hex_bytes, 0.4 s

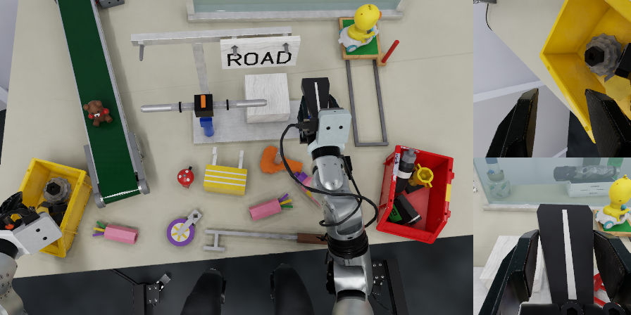R 148 658 303, -6 13 99, 100 0 6, 44. L -382 697 118, -8 60 79, 25 78 -57, 36. Camera 821, 0 96 28, 100 0 0

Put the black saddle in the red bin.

80D7FB7FD7F87F97FE95E8008008008008008008CD
